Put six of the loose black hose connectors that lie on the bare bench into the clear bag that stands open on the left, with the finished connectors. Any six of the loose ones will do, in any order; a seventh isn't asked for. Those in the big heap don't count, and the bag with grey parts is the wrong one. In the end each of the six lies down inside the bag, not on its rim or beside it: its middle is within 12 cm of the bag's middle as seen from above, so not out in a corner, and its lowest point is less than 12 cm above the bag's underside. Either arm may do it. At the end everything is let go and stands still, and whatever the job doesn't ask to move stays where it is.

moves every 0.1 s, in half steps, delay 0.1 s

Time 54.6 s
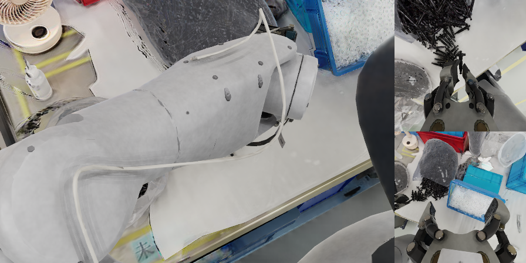C565 R575649394443562554569500572121e661660326 L527686345511595531597498474006e468590276

L438430438495464496496
L444436440497464497496
L445446442497464497496
L446450445497462497496
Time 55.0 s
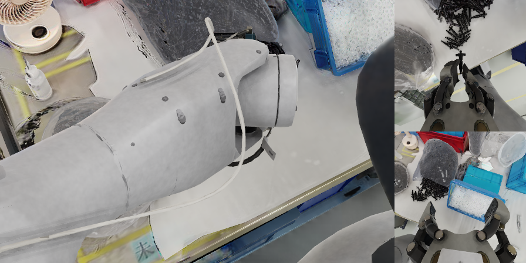C565 R575649394443562554569500572121e661660326 L515673332505596529600495500006e460584262

L450458451499464497496e487468428
L456464457499470497496e497466430
L448472456501470498496
L448478458501468496496
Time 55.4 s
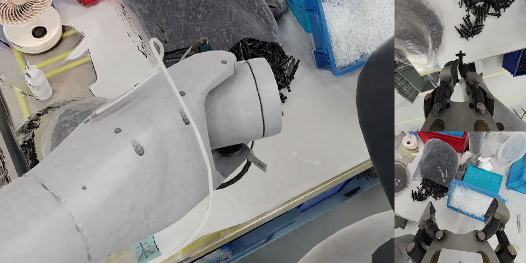C565 R575649394443562554569500572121e661660326 L505665322500596528597493525006e456579248

L448484456500470496496e489488429
L448488456501472496496e497486426
L441494460503472497496
L441502460504474495496
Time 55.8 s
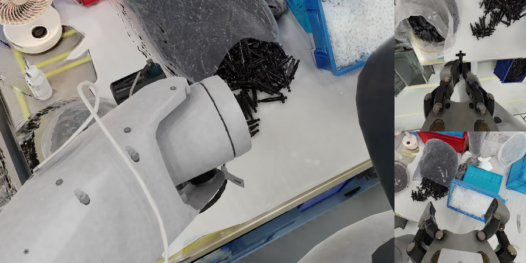C565 R575649394443562554569500572121e661660326 L495662315497596528590490543006e453578235

L442512462503476493496e485514428
L443518465503478493496e493512431
L437522469506478496496
L440526472507480494496
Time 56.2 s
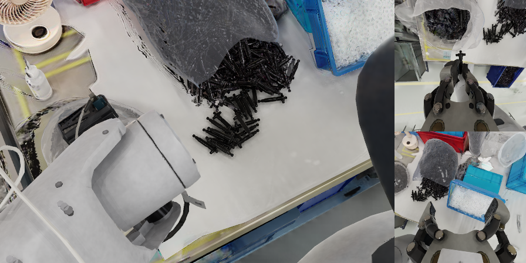C565 R575649394443562554569500572121e661660326 L481664307496595531579485559006e448583220

L444534478507482492496e486534443
L444540485510482491496e492530448
L445546494514482492496
L451550505518486492496
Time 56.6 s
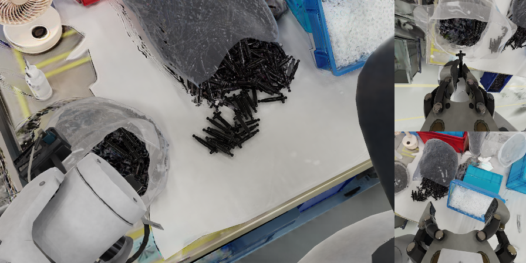C565 R575649394443562554569500572121e661660326 L469671304496593537570476567006e444591209

L468554522523490492496
L480554535528492494496e487530495
L494552543527498496496e490512515
L496550543526500499496
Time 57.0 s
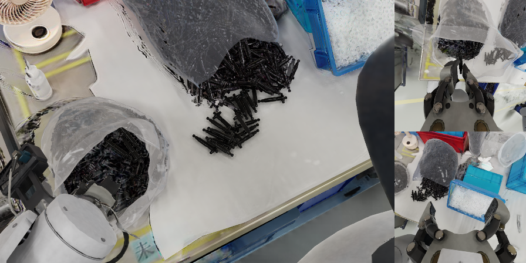C565 R575649394443562554569500572121e661660326 L463679310497585553565461565006e440601204

L501544552526502499496
L504538551523502500496
L502526529513500501496
L501522524510500502496
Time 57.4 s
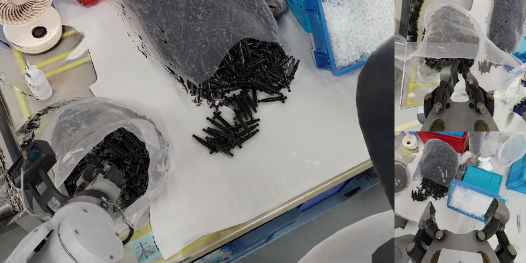C565 R575649394443562554569500572121e661660326 L463687321498571570566448555006e436604213

L500516534514502503496
L502520529510502502496
L502514518506502500496
L501510515506502502496
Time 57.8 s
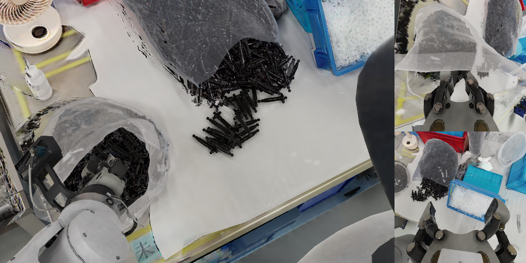C565 R575649394443562554569500572121e661660326 L463690327498565576566445550006e435605219

L498508516507500503496
L499508514
L499508513504500501496
L499504514506502502496
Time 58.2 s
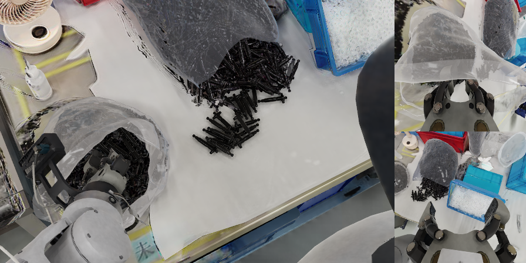C565 R575649394443562554569500572121e661660326 L464691330498562578567443547006e435605223

L499506513506502502496
L499506513
L500506506502500501514
L499502504502500501512
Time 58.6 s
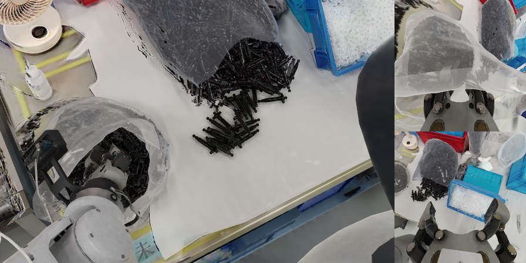C565 R575649394443562554569500572121e661660326 L464692332498559581568442544006e434606226

L497502501500500500509
hold
hold
hold
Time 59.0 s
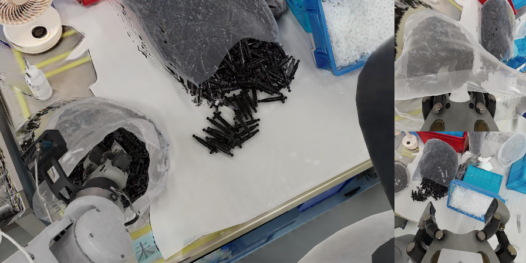C565 R575649394443562554569500572121e661660326 L464692333498559581568442544016e434606226

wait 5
L499494474488496498500
L496488449477492498500
L497474441475492497500
L498468439473492498500
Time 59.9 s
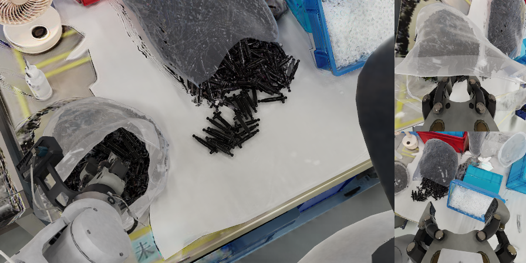C565 R575649394443562554569500572121e661660326 L462692325496568573566447553016e435604220

L499460442471492497500
L502456445473494498500
L508444445470496501500
L516436442466500504500
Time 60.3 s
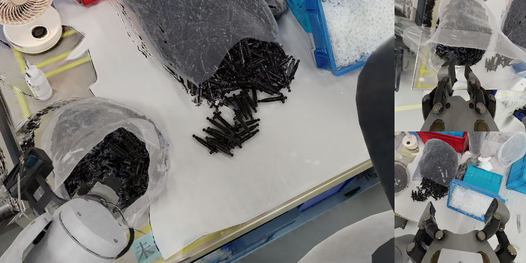C565 R575649394443562554569500572121e661660326 L462685312493584554562461568016e439599211

L538418463469510507500
L560412478469514509500e579374539
L572420507476520512500e594370562
L577432528484526513500
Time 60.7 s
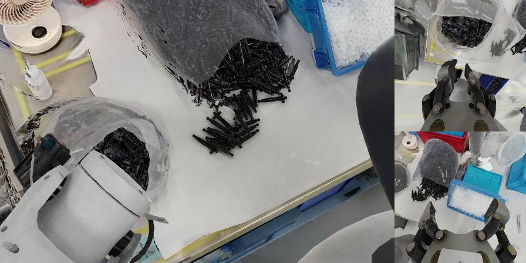C565 R575649394443562554569500572121e661660326 L472671304494595532567480572016e449583214

L572454535491524512500
L564472533495518509500e575444555
L561488532495514507500e582448555
L554492538496512509500
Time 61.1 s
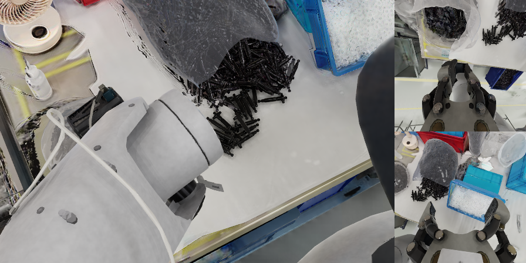C565 R575649394443562554569500572121e661660326 L487662310492596526578489562016e464568227

L554504543497506507500
L554516543497502507500e582476566
L546530541497494507500e598478568
L535536543500486511500
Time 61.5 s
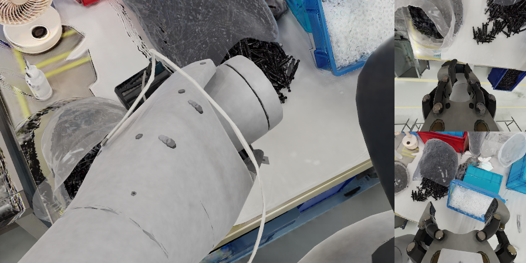C565 R575649394443562554569500572121e661660326 L499664318489596524580494560016e479563240

L527548541500480511500
L525554535499478508500
L522558532500478506500e589518564
L519560533502480507500e584524560
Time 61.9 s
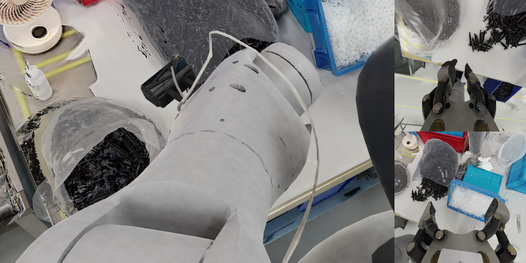C565 R575649394443562554569500572121e661660326 L505674326481596522570498571016e495564254

L511560532501482509500
L514562531500486504500
L514564529501490503500
L514562525501492503500e494544560
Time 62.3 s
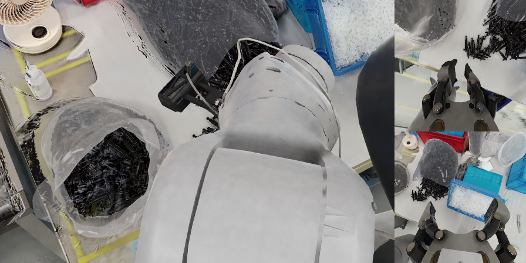C565 R575649394443562554569500572121e661660326 L508686333475594521561499579016e507570266

L508540514e473532543
L510536506498496499500
L508536512
L507538509e474532535
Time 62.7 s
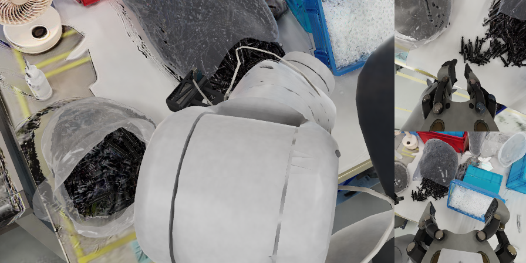C565 R575649394443562554569500572121e661660326 L510695337473594520558499582016e505576275

L502528507e461530530
L506524502
L504520501
L501516503500498500500e475520516
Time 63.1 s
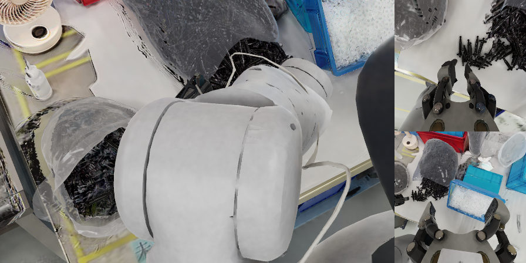C565 R575649394443562554569500572121e661660326 L511700338472594520558500582016e502581280

L499514502e468522516
L504514500
L504514501
L501514503
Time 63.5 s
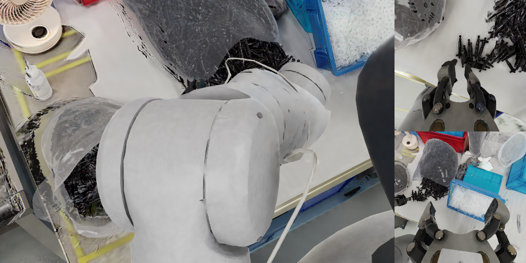C565 R575649394443562554569500572121e661660326 L511703338472594519557500582016e498584282

L499508502e482514508
Le481510505
hold
hold
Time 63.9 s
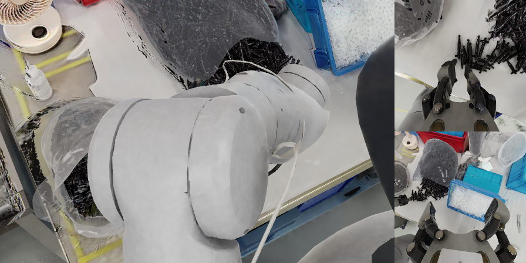C565 R575649394443562554569500572121e661660326 L511705339472594519557500582016e496586284

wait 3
L499508497
L499516497
L499522497
L499522497e482524514
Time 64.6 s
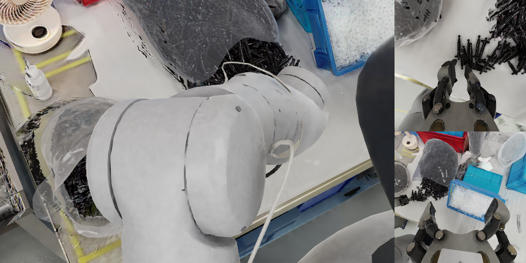C565 R575649394443562554569500572121e661660326 L511706339472594520557500582016e496588284

L499522497e477526515
L503522497
L503514499
L500504500
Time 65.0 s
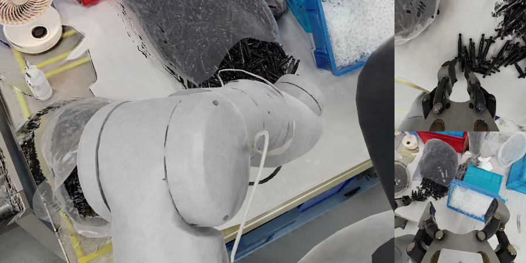C565 R575649394443562554569500572121e661660326 L511710338472594519557500582016e493591286

L500500500502498501484
L500500500502498501484
L499502497499500502493
hold
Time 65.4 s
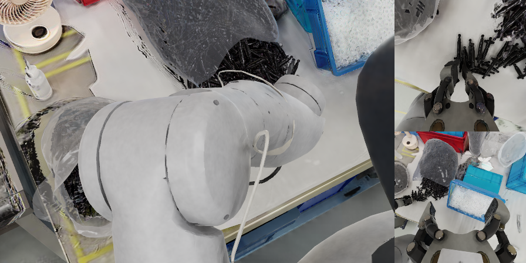C565 R575649394443562554569500572121e661660326 L511710338472594520556499583005e493591287

hold
hold
L499476497
L497452497
